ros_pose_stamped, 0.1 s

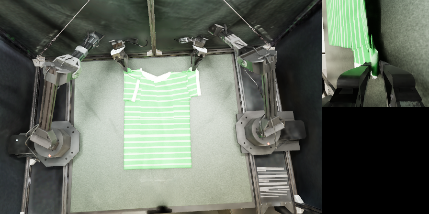R 332 -190 32, -72 33 -61, 64 -2 -76, 12. L 341 142 39, -72 -33 -61, 65 -1 -76, 11. Camera -66 -8 996, 21 -1 -98, -5 -100 0
right_pose: {position: {x: 0.3324, y: -0.1903, z: 0.0318}, orientation: {x: -0.688, y: -0.577, z: 0.190, w: 0.396}}
right_gripper: {position: 0.0117}
left_pose: {position: {x: 0.3407, y: 0.1417, z: 0.0389}, orientation: {x: -0.585, y: -0.681, z: 0.401, w: 0.181}}
left_gripper: {position: 0.0109}

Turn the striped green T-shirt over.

right_pose: {position: {x: 0.3352, y: -0.1914, z: 0.0397}, orientation: {x: -0.686, y: -0.581, z: 0.182, w: 0.399}}
right_gripper: {position: 0.0000}
left_pose: {position: {x: 0.3426, y: 0.1420, z: 0.0460}, orientation: {x: -0.585, y: -0.681, z: 0.404, w: 0.176}}
left_gripper: {position: 0.0000}
